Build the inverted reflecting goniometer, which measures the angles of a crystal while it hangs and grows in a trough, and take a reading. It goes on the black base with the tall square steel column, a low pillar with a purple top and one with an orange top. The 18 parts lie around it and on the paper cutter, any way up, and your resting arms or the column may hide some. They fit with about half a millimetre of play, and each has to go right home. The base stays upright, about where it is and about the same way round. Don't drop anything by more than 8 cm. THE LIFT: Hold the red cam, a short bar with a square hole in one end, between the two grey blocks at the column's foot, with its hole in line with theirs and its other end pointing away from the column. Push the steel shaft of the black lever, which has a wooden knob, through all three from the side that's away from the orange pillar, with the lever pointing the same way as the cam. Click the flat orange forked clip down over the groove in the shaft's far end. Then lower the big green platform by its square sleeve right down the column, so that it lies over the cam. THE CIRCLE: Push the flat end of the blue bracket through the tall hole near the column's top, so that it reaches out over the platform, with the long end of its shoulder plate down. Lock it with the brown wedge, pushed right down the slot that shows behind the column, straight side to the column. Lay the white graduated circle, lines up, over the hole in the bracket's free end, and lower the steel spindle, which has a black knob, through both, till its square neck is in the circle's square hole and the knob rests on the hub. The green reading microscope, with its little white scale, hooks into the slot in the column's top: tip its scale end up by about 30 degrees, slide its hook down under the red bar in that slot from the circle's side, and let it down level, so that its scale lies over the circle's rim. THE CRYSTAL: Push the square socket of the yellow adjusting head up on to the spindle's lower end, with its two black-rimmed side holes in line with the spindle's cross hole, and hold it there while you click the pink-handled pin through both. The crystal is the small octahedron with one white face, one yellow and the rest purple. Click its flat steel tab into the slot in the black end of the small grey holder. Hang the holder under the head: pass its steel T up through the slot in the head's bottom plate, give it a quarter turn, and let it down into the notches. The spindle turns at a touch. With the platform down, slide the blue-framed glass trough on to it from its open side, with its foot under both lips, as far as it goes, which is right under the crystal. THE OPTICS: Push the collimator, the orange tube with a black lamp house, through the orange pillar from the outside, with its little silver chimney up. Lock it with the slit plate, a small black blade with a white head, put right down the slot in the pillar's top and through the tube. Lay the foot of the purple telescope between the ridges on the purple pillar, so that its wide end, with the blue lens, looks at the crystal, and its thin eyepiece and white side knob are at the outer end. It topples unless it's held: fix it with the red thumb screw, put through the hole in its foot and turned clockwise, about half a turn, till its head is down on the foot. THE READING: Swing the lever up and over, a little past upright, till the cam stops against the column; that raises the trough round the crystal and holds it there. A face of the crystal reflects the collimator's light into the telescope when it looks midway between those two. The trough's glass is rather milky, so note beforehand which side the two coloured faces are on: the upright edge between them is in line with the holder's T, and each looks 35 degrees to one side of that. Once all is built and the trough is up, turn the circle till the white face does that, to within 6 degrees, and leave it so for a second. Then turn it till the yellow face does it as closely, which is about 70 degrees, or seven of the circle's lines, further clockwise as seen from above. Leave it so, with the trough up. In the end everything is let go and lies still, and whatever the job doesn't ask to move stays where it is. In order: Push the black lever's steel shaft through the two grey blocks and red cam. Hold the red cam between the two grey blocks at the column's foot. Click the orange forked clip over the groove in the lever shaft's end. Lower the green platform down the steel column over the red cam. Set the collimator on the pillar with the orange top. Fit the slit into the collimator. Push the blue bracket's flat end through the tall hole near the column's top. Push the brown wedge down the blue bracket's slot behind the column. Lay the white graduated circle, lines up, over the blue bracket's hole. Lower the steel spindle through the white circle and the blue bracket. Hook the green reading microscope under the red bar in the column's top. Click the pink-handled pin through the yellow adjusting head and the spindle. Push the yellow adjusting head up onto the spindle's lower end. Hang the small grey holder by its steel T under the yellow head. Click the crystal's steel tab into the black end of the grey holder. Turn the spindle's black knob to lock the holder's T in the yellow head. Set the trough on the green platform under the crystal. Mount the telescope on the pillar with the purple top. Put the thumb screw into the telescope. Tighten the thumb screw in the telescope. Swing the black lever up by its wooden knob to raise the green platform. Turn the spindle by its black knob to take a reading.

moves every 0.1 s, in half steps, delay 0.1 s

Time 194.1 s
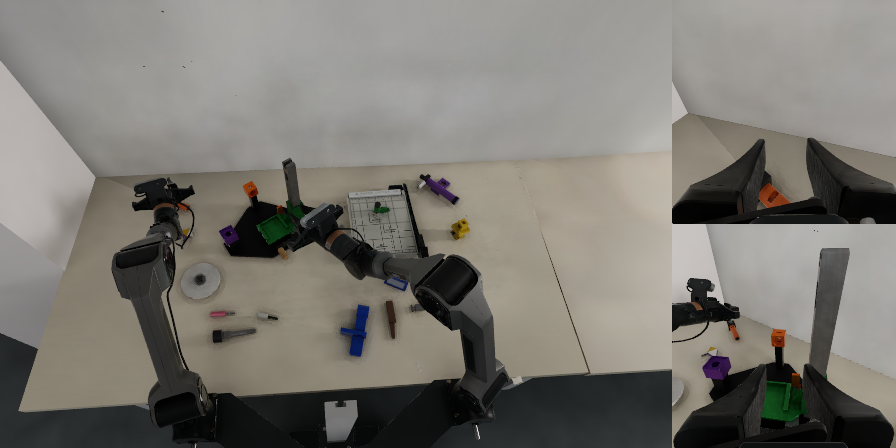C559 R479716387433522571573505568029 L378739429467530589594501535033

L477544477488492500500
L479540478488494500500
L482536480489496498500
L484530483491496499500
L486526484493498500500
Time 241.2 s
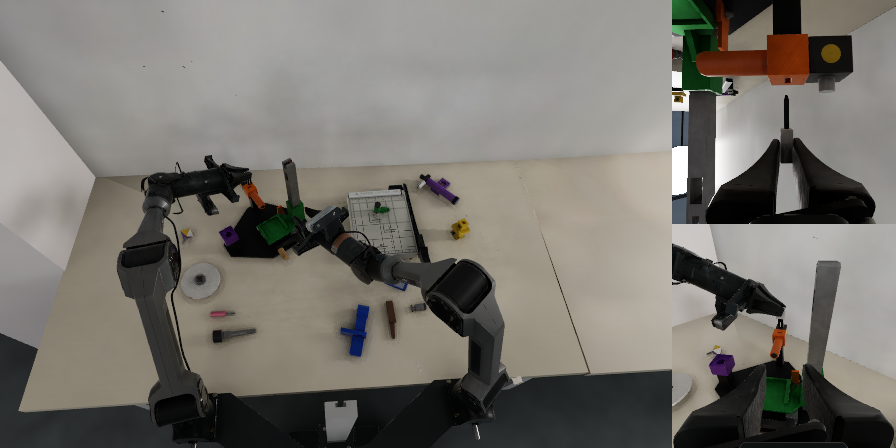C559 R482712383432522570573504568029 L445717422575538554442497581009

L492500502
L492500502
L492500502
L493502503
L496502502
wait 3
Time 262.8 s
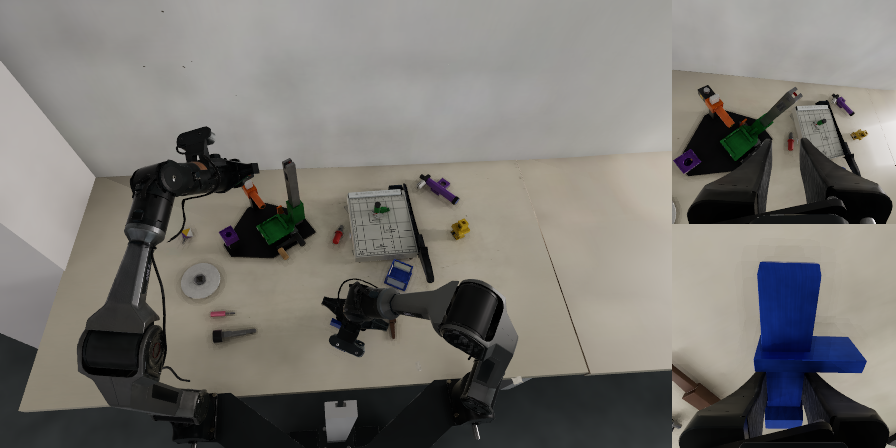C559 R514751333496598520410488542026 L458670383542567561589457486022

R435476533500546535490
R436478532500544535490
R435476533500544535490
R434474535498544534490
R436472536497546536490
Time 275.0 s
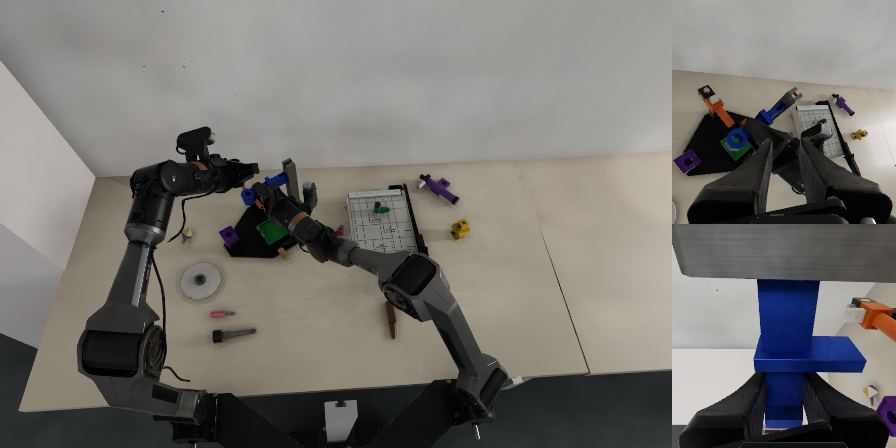C559 R454703396427502569501600498026 L458670383542567561589457486022

hold
R514500511
R527500521
R525500520
R527500521502500501490
R525500517
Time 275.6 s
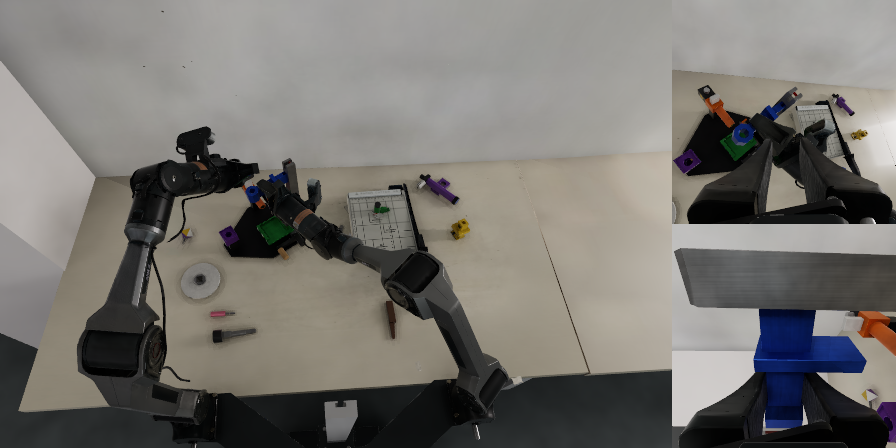C559 R457703398427501569500600498026 L458670383542567561589457486022

R525500517
R523500516
R518500513
R516500512
R511500509
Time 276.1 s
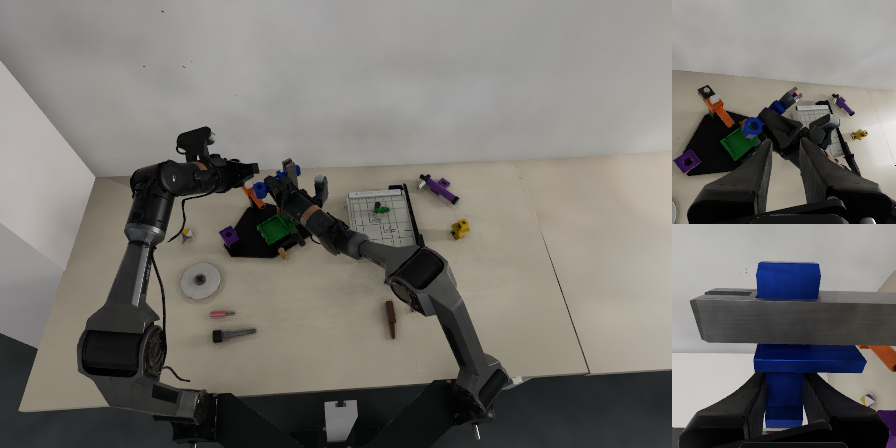C559 R461703401427501568500600499026 L458670383542567561589457486022

R514500511
R516500512
R516500512
R511500509
R506500506
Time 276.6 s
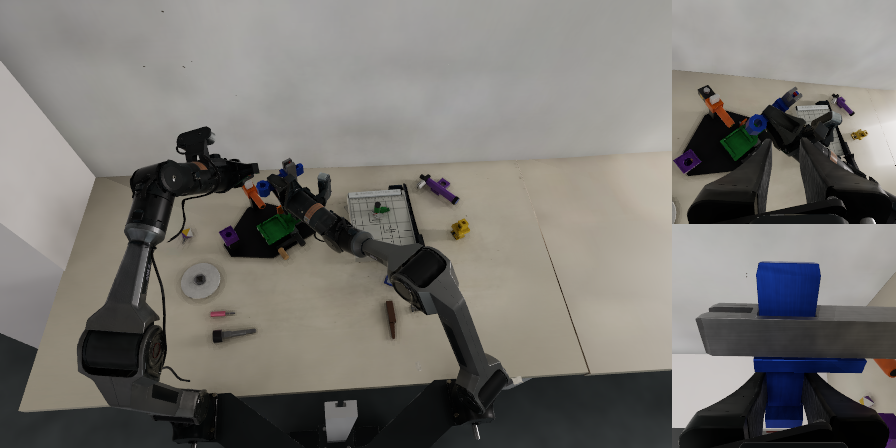C559 R462703402427501568500600499026 L458670383542567561589457486022

R506500506
R506500506
R506500506
R506500506
R506500506
R506500506
R506500506
R504500505
R504500505
R504500505
R504500505
R502500501
R500500500
R500502500500500500514
R498502499501500498514
R498502499500500500512
R491508492
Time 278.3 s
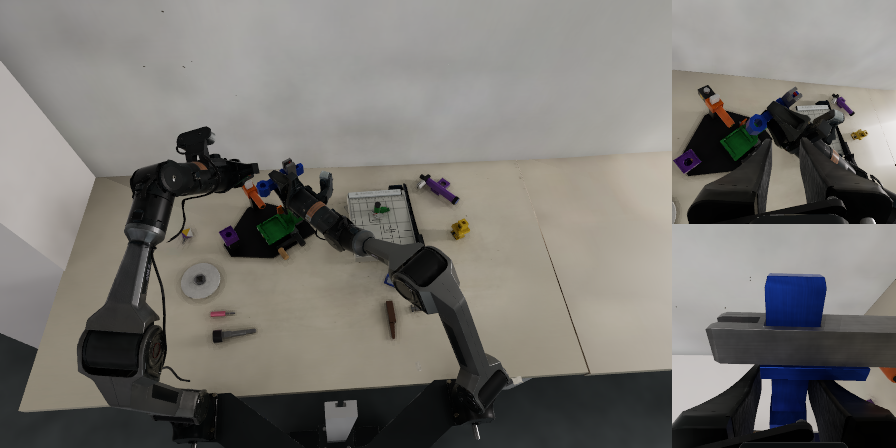C559 R464702403427499568499600500039 L458670383542567561589457486022

R491510492
R491510492
R491510492
R510512476
R529512459
R537526455495500485500
R538542460493500473500
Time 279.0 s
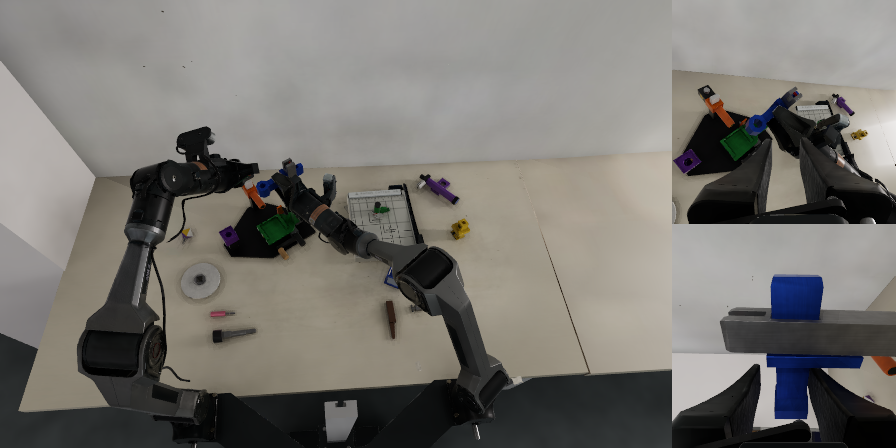C559 R468702399427500568500600500039 L458670383542567561589457486022

R535556465492500460500
R533568469487500452500
R532574466485500448500
R533578464486498447500
R537578459485496448500
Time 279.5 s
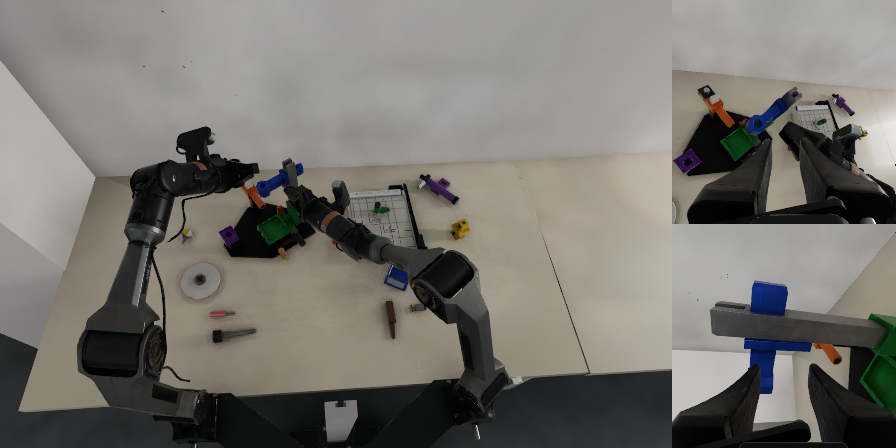C559 R476710394431524569528596495039 L458670383542567561589457486022

R540576454485494448500
R545576450482492449500
R547574446482490449500
R553574443482490449500
R560576440483488447500
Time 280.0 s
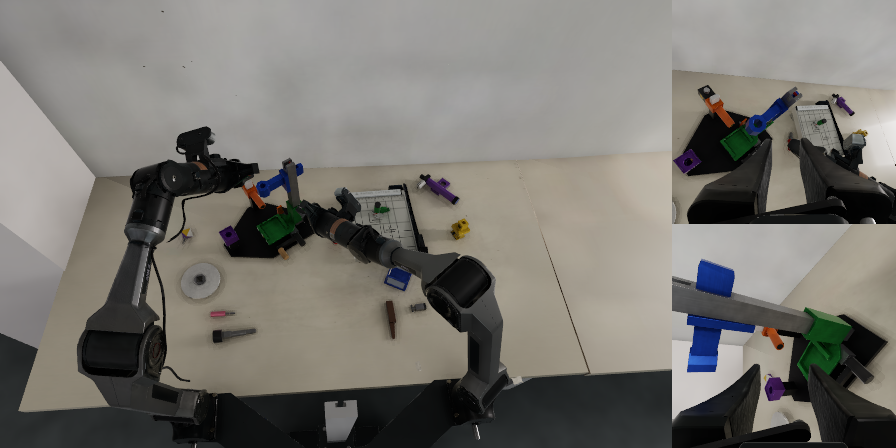C559 R485720386440550563556582488039 L458670383542567561589457486022

R564576441482488449500
R567576440483486450500
R552560452485490463500
R554558453484488465500
R558560451484486465500
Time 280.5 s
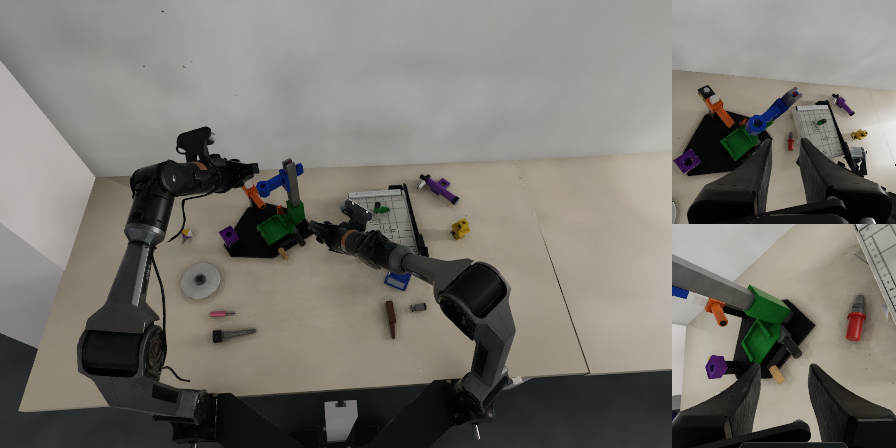C559 R497729377453569555577562488039 L458670383542567561589457486022

R554556453484488469500
R558558446482488468500
R563558442480488467500
R558554446482488468500
R563554442481486465500
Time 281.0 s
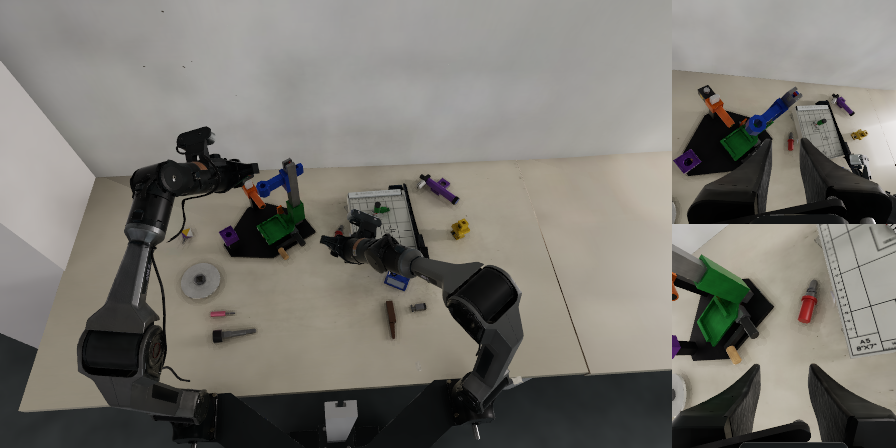C559 R508737369463581545588546489039 L458670383542567561589457486022

R566552437481486465500
R561548441482486468500
R565548439480486467500
R570546435479484466500
R567542436479486469500
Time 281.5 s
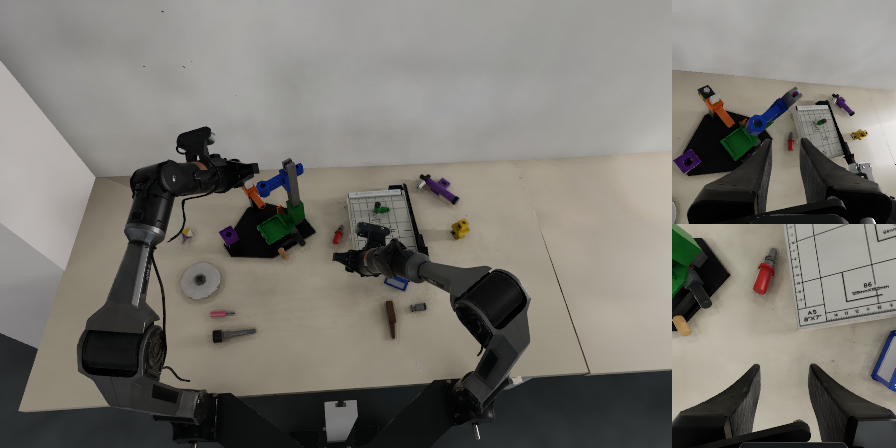C559 R519742360475590535596528494039 L458670383542567561589457486022

R569540432478484468500
R569538432478484470500
R567536436478484470500
R549528450483488478500
R543524456484490481500
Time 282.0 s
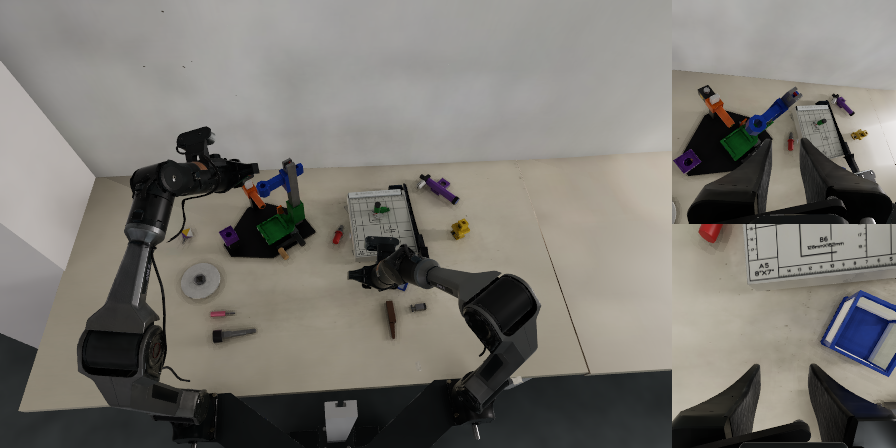C559 R530746351486596524599514500039 L458670383542567561589457486022

R540520457485492482500
R541520455485492482500
R538520457484494483500
R535518462486494484500
R531518465488494486500
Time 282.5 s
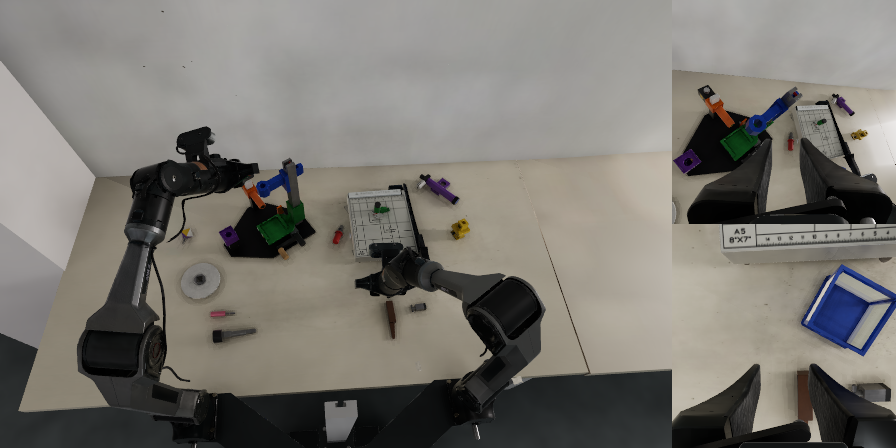C559 R535747347493598518600507504039 L458670383542567561589457486022

R528518466489494487500
R530516467488494488500
R530516467488494488500
R526516469488496488500
R519514472490498489500
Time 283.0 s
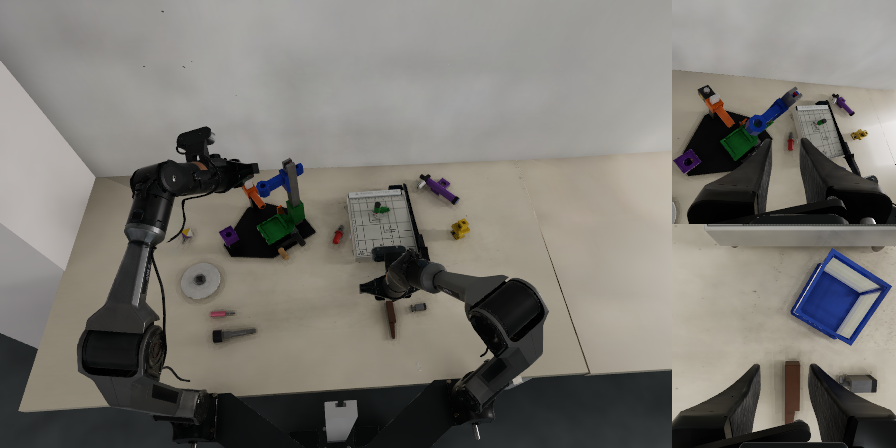C559 R538748344495599515600503507039 L458670383542567561589457486022

R516512477491500492500
R514512478491500492500
R514512478492498493500
R512512479492498493500
R512512479492500493500
R512512479492500493500
R512512479492500493500
R512512479492500493500
R512512479492500493500
R512512479492500493500
R510512483494500494500
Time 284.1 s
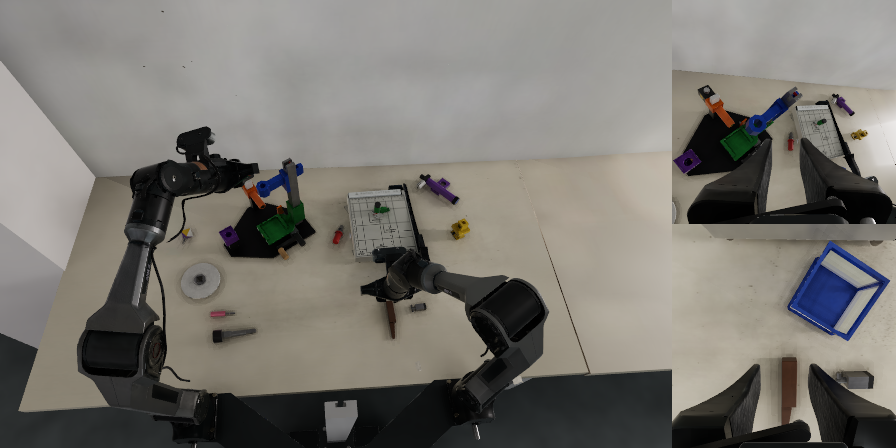C559 R539748343497599514600502507039 L458670383542567561589457486022

R508510486496500495500
R504506493
R503504495
R500504496
R500504496
R500504496
R500504496
R500504496
R500504496
R502504497
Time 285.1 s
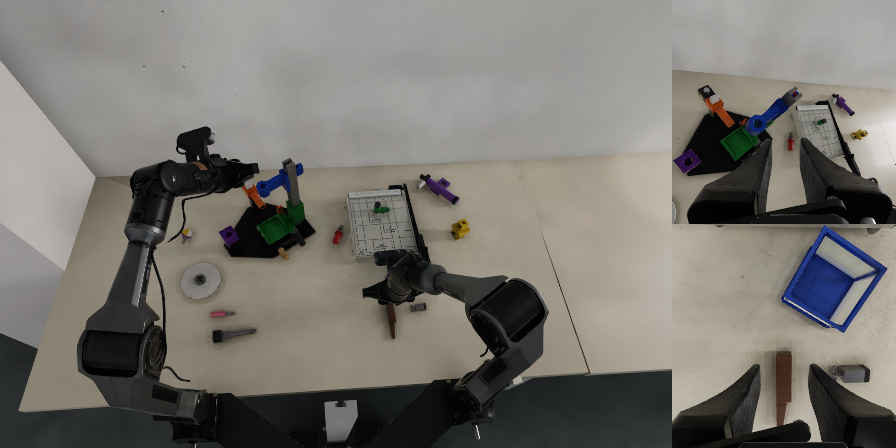C559 R540749342498599513600501507039 L458670383542567561589457486022

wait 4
R500518500498500499500
R499530502496498500500
R498536503
R495526504
R494522506
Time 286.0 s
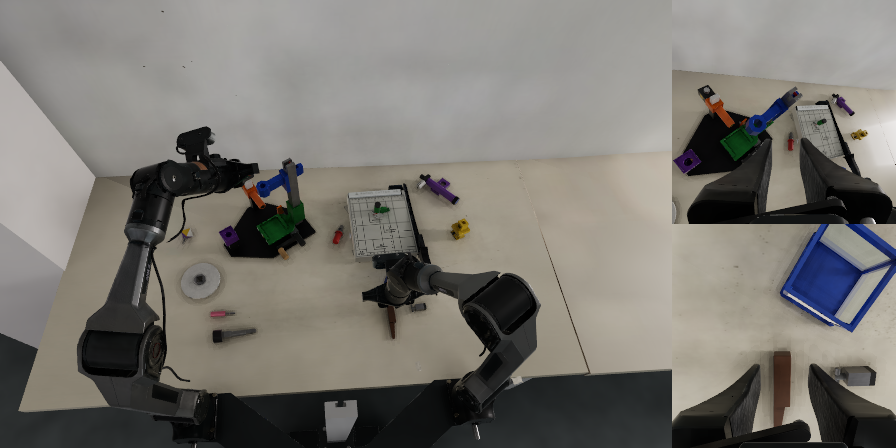C559 R541753341500599510600499508039 L458670383542567561589457486022

R497520505
R497522505
R497522505
R498522508
R498520508
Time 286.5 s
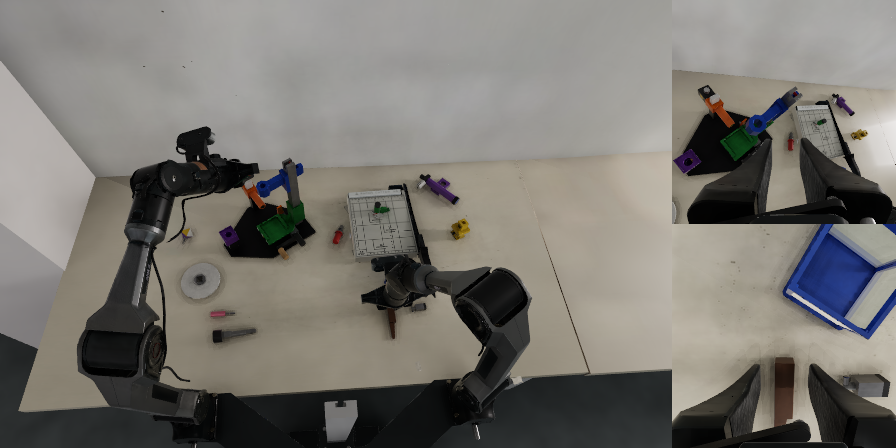C559 R540757341500600510600500509039 L458670383542567561589457486022

R499516506
R499510506
R499506506
R501504505
R501502505
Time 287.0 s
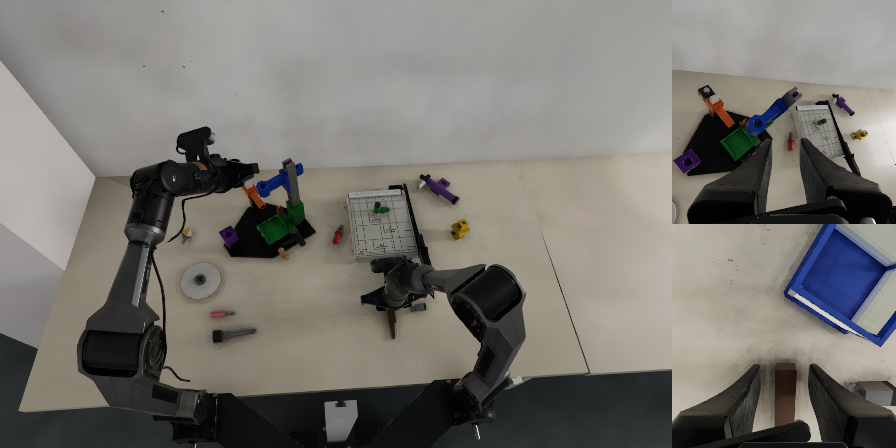C559 R540759341499600510600500509039 L458670383542567561589457486022

R500502504
R500502504
R500502504
R499502506
R499502506
R499502506
R499502506
R499502506
R500502504
R500500504
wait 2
R499500502500500500461
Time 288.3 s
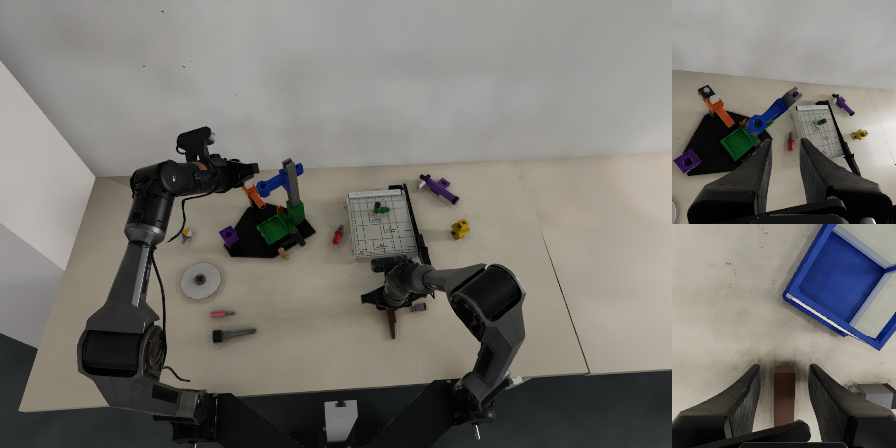C559 R540759342499599510600500508039 L458670383542567561589457486022

R499500502500500500461
R499500502500500500476
R500500500500500500484
R499500502500500500484
R499500502500500500484
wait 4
R499478502
R500456500
R477438526509496508490
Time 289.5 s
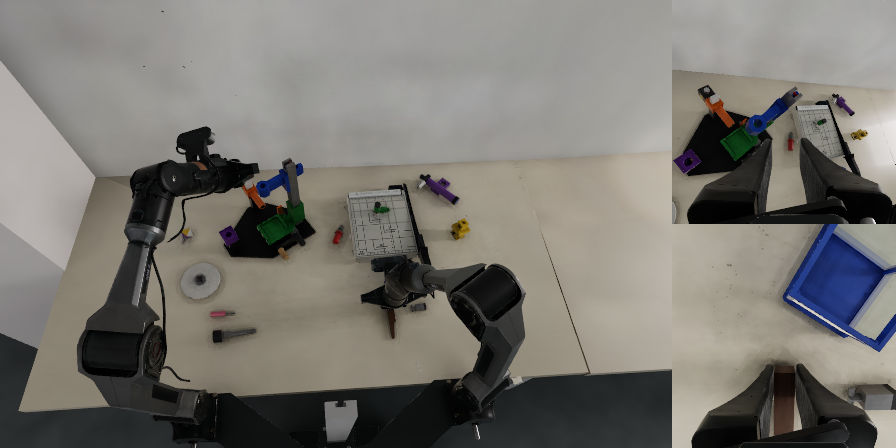C559 R540758342499599510600500508017 L458670383542567561589457486022

R454430552518490516490
R440438569524486522490
R438448572526486523490
R440456571527486521490
R439458573530486520490
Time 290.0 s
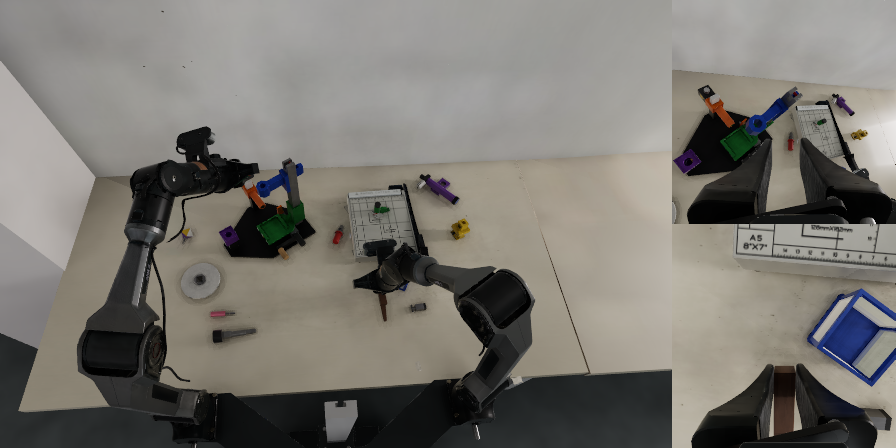C559 R531748354488597523598508517017 L458670383542567561589457486022

R442460572528486519490
R444462569528488519490
R446458570529488518490
R445454572531488519490
R447452571530488516490
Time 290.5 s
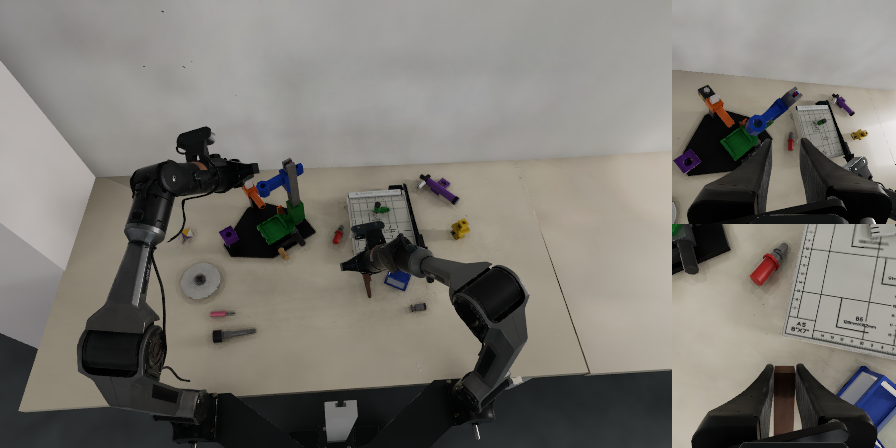C559 R522743366476590536595514527017 L458670383542567561589457486022

R443442578536488517490
R440432587542486519490
R438420594547486519490
R440412595549488520490
R445406591550490518490
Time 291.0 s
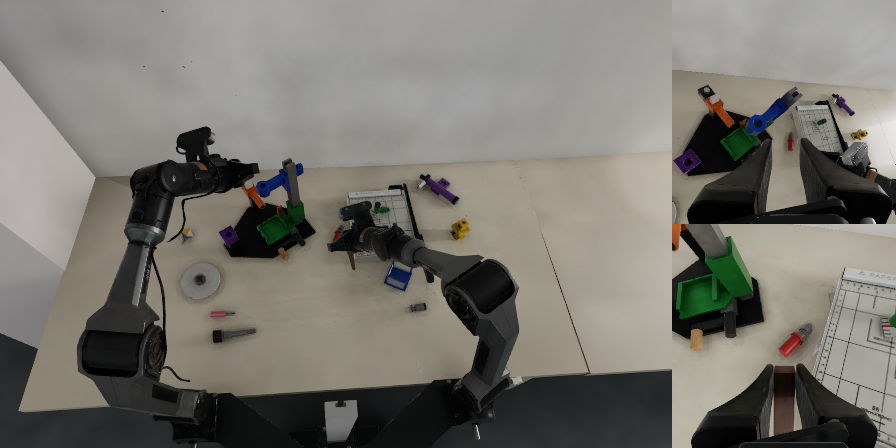C559 R509732384461573556590516541017 L458670383542567561589457486022

R450402589551490517490
R454398584552490515490
R458394580552490515490
R464390574553494513490
R469388570553496513490
